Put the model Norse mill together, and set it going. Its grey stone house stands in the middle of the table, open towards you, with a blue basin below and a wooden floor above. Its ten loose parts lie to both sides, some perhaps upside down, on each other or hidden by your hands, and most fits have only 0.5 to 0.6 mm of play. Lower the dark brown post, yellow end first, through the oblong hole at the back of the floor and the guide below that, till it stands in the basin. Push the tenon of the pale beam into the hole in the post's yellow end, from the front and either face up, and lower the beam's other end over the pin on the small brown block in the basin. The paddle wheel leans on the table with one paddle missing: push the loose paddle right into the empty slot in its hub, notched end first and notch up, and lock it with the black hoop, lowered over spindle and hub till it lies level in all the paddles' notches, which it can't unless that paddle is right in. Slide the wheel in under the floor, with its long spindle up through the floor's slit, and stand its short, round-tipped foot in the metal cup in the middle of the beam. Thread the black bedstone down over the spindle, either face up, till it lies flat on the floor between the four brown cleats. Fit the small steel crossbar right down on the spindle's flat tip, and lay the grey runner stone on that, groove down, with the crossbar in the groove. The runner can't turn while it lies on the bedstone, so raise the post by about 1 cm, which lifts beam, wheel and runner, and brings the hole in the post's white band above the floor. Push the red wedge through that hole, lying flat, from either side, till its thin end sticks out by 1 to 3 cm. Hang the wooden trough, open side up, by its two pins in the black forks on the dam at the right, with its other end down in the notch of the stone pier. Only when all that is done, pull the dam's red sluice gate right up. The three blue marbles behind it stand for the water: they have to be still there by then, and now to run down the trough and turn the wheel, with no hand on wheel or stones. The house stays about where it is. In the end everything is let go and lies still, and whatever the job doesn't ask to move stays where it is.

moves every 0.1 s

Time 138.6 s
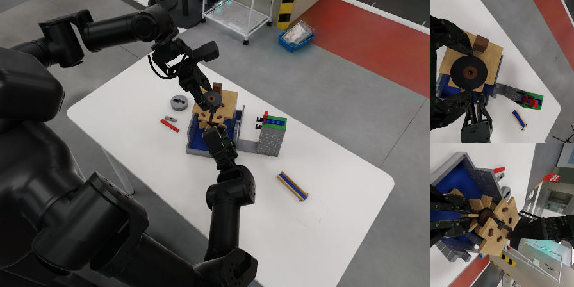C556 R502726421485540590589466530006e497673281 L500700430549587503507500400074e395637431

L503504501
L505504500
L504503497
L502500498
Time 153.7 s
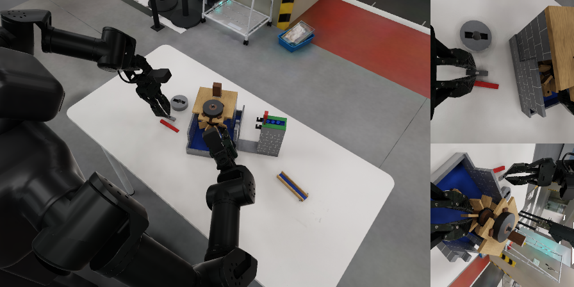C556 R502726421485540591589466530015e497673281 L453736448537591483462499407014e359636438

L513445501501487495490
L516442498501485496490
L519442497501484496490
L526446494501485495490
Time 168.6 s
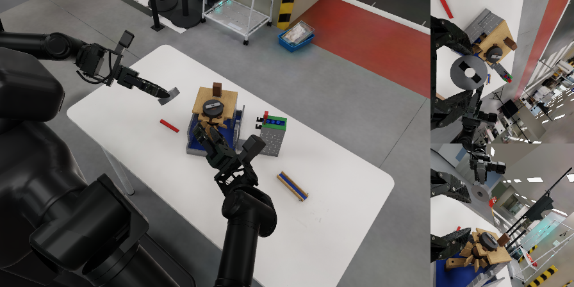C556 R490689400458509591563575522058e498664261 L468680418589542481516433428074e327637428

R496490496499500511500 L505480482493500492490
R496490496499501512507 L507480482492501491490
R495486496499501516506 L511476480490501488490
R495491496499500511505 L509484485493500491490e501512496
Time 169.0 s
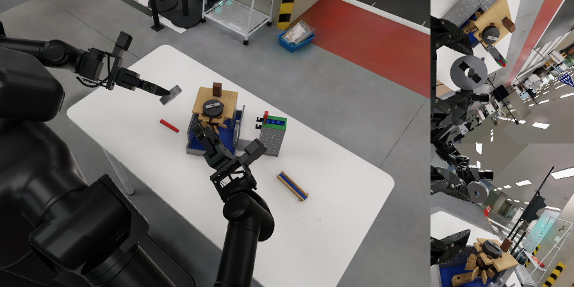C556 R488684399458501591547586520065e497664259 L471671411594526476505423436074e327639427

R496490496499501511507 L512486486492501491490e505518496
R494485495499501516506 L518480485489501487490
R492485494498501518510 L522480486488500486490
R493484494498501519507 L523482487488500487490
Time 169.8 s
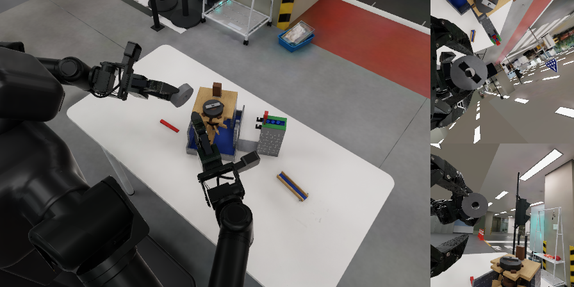C556 R483671395464485592501599516082e493664254 L481662403596500473487413453074e333652425

R492485496499501518510
R492485497499501517507
R493489504499501511506
R494494510500500504500
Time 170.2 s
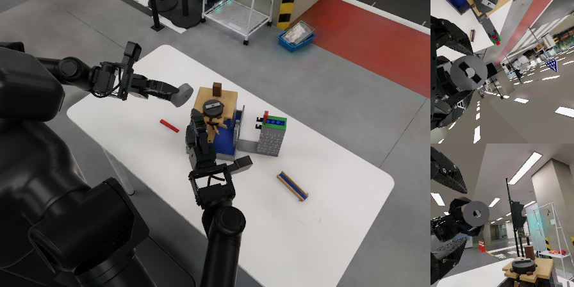C556 R480665395470479593479597515092e490666252 L481662403596500473487413453074e333652425

R495494511500500502500
R497496510
R496496507501500502500e495509507
R496496507e494509507
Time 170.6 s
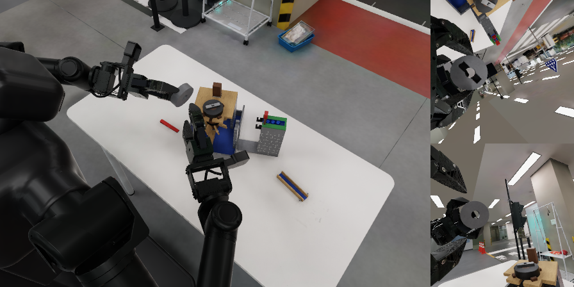C556 R479663398471478593476596515093e488669255 L481662403596500473486413452074e333652425

R497497507
R498498507500500501500
R498499506
R499499504
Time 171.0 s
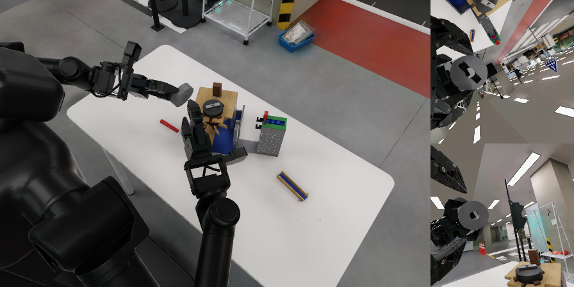C556 R478662400471478593475596515093e488671257 L481662403596500473486413452074e333652425

hold
hold
hold
R498499507
R497498512500501501500
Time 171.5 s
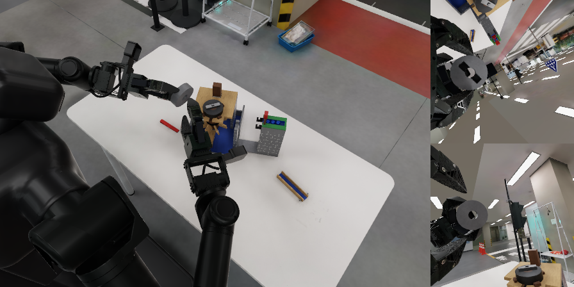C556 R478662402471478593475596515093e487671258 L481662403596500473486413452074e333652425

R497497510
R496498508
R497498508
R497498508501501500500
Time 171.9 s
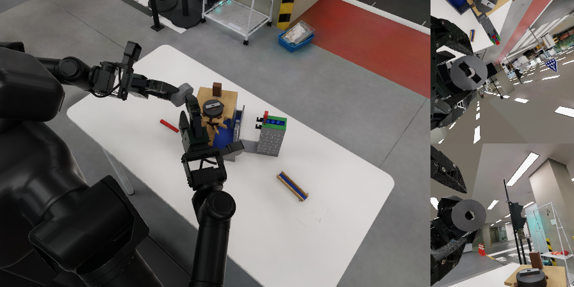C556 R477661406472477593475595515093e487674261 L481662403596500473486413452074e333652425

R498498507
R498499505
R499499506
R498500507
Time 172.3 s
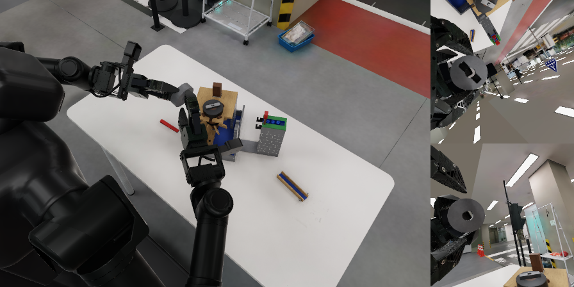C556 R476660408473477593475595516093e486675263 L481662403596500473486413452074e333652425

R498499504
R499500501500500500460
R500500500500500500460
R500500500500500500460
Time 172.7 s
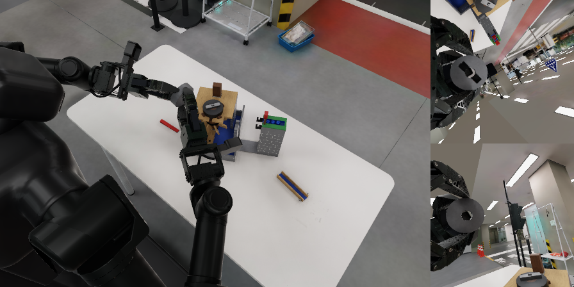C556 R476660409473477593474595516074e486676264 L481662403596500473486413452074e333652425

R500500500500500500460
R500500500500500500460
R500500500500500500460
hold
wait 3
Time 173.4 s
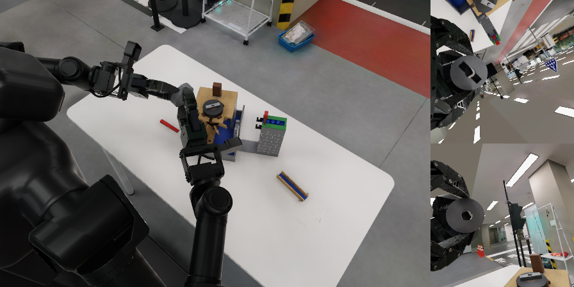C556 R476660409473477593474595516074e486676264 L481662403596500473486413452074e333652425

L500500499500500500514
L500500499500500500514
L500501500500500500512
L500501500500500500506
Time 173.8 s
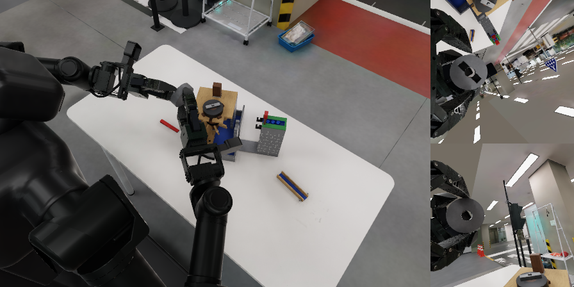C556 R476660409473477593474595516074e486676264 L481662403596500473486413452086e333651425

hold
hold
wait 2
L492501502
L486501503
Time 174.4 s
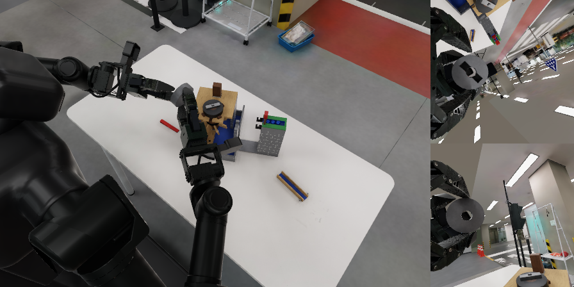C556 R476660409473477593474595516074e486676264 L479662404596499473486413452087e332651424

L485500505
L492500502
L494500502
L492499502
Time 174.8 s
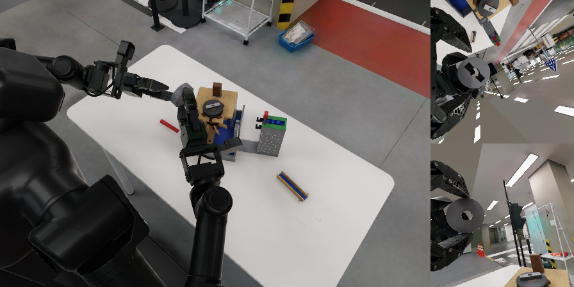C556 R476660409473477593474595516074e486676264 L476662405596500473486413452087e328647424

L492500503
L492500502
L492500502
L493500502
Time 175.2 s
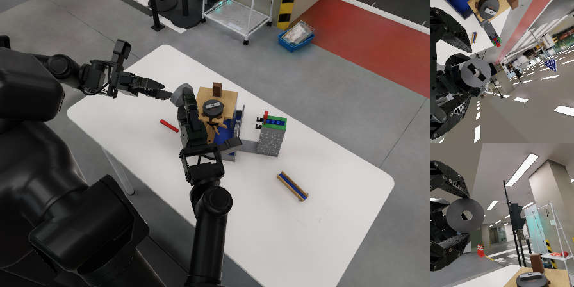C556 R476660409473477593474595516074e486676264 L473662406596500473486413452087e326645424

L495500502
L497499501
hold
hold
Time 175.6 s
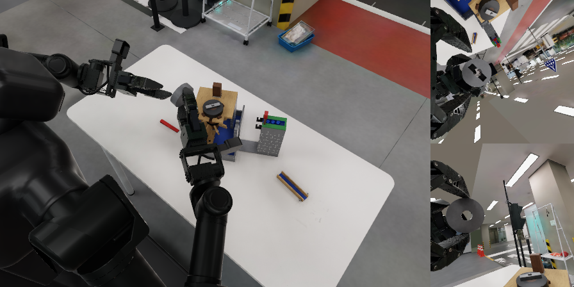C556 R476660409473477593474595516074e487675265 L472662406596500473486413452087e325643424

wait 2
R502504503500497493490 L496507505507501504500
R505508506499493486490 L492515511513501507500
R509508508499492483490 L491515517516501507500
R509508509500492482490 L490517516516501508500
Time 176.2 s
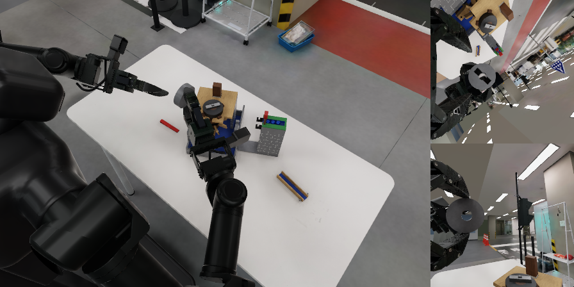C556 R477664411460484590492599513074e494672270 L468668410595514472493422438087e323639425

R508508508500492483490 L491516516516500508500
R509507508499493483490 L491516515516501507500
R509507508499493483490 L491515514516501507500
R508507508499492483490 L490516516516501508500
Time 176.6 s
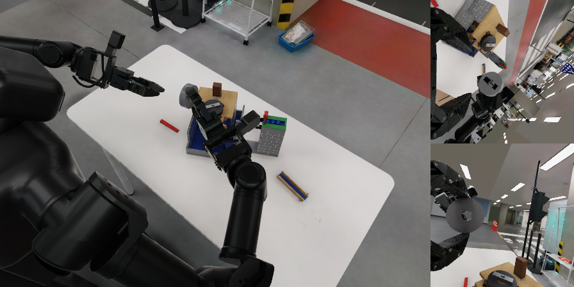C556 R479668414447498585515598512074e503667278 L464676416592531476500439421087e322635425

R509506509500492483490 L490515514516501508500
R509505509500492483490 L491515515516501507500
R508505509500493483490 L491515513516501507500
R507505509500492483490 L491515514516501508500
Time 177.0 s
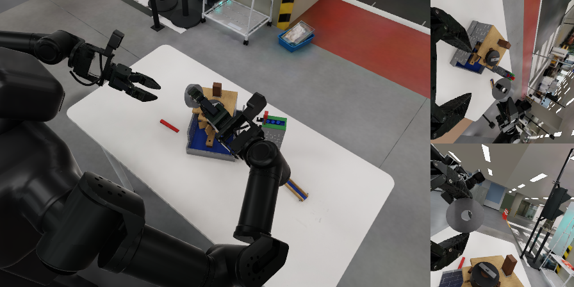C556 R482672416439513578538591514074e509661288 L460683422588546484505459409087e321632425

R506506508500492484490 L490515513515502508500
R507505509500492484490 L491514515515501507500
R506506509499492483490 L491515515516501507500
R507504509499492483490 L490516513516501508500
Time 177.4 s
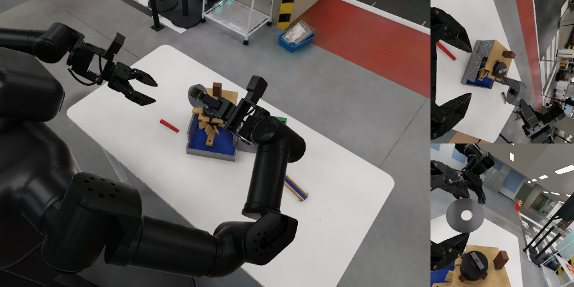C556 R485676419436528571555581518074e513655297 L457689428582556493506479402087e321631426

R506504509500492484490 L490517512515501508500
R506506509500492483490 L492516511515502508500
R505507508499492483490 L496509505508501504500
R505506508499492484490
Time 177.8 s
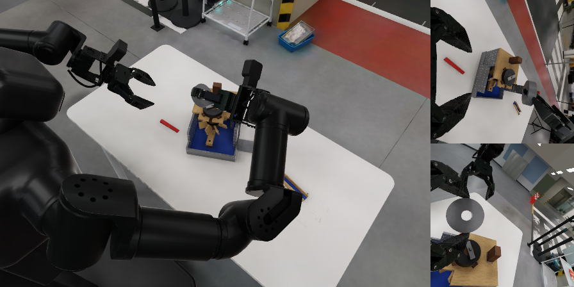C556 R488680422437547562573564525074e516646306 L453695432577564504506499400087e323632427

R506506508500492484490
R506507508500491483490
R505507508499491483490
R505506508499492483490
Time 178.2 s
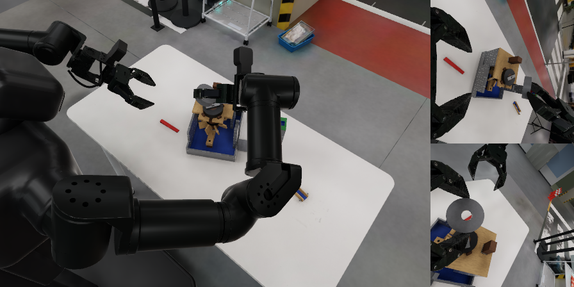C556 R491684425444563554583545534074e517639313 L453695432577564504506499400087e323632427

R505507508499492483490
R505507508500492483490
R504507508500491483490
R505508507499491483490
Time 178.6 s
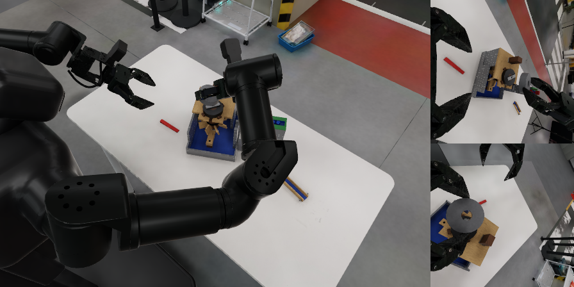C556 R494688428456576547587524543074e517634319 L453695432577564504506499400087e323632426

R501503505500495490490
R501502505500495492490
R505505505500495490490
R503504505500495489490
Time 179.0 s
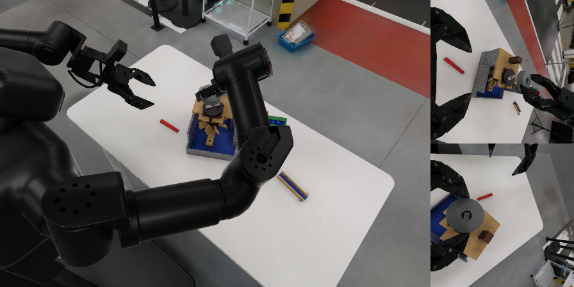C556 R496690430464582544586512549074e516630323 L453695432577564504506499400087e323632426

R501502503500497494490
R501502503500497495490
R504504504499496492490
R503504505499495490490
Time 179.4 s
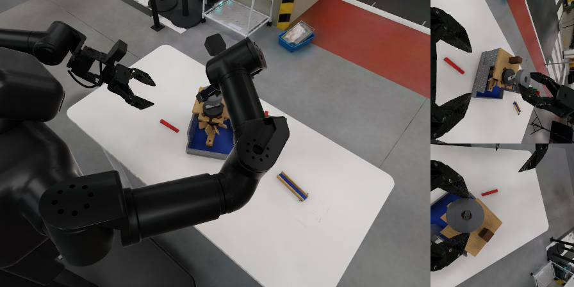C556 R497692431470586541584503554074e515628325 L453695432577564504506499400087e323632426

R502502505500496492490
R501501502500498496490e498502503
hold
R497500500
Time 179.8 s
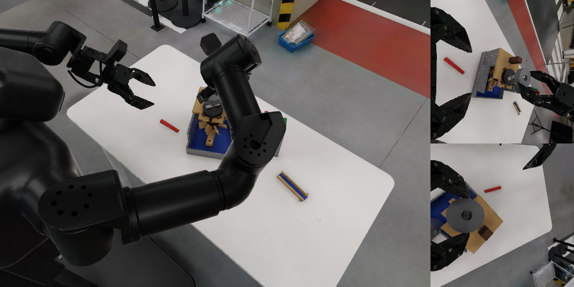C556 R498693432474588540583499556074e514628327 L453695432577564504506499400087e323632426

R499499501
hold
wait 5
R500508500
R499514499
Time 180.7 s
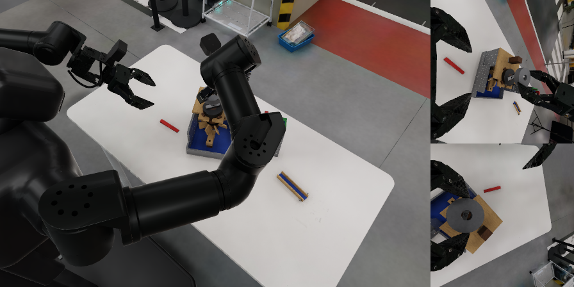C556 R497693432474587541583498556074e514628327 L453695432577564504506499400087e323632426

R499516498
R500513499
R501511499
R500510499
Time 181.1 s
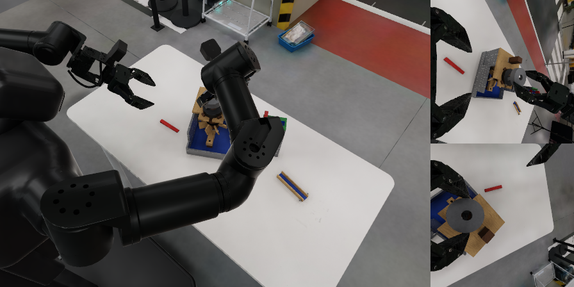C556 R497698432474587541583499556074e514631326 L453695432577564504506499400087e323632426

R500510499
R500510499
R500511499
R500509499
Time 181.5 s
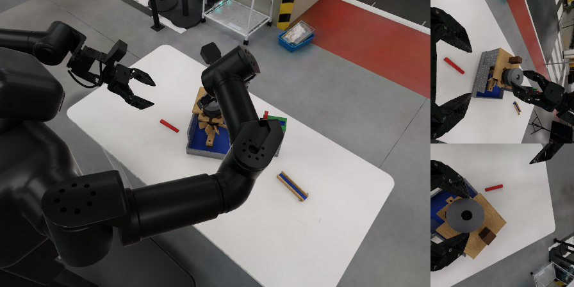C556 R497701432474587541583499556074e514632326 L453695432577564504506499400087e323632426

R500505499
R500502499
R500502499
R500502499
R500502499
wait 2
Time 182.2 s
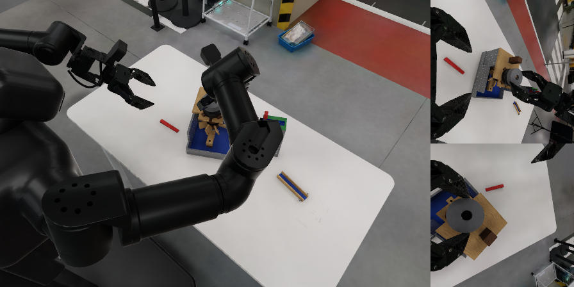C556 R497702432474588541583499556074e514633326 L453695432577564504506499400087e323632426

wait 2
R500501499500500504490
R500503499499499507490
R503503499499500505490
R503502500
